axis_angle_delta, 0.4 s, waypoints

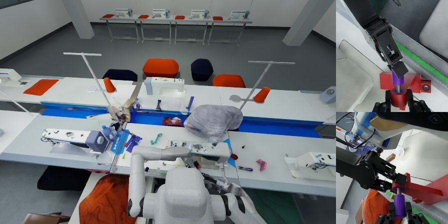R 226 -180 109, 52 82 -25, 34 -46 -82, 19. L 268 -147 115, -4 -42 -91, -48 80 -35, 26. Camera -42 72 1210, 64 0 -77, -1 -100 -1

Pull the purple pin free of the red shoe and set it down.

right position: -0.8 -0.7 -0.1; rotation: -0.56 0.59 -0.58 0.2; gripper: 0.6
left position: 0.3 0.2 -0.1; rotation: 0.18 -0.44 0.88 0.7; gripper: 1.4
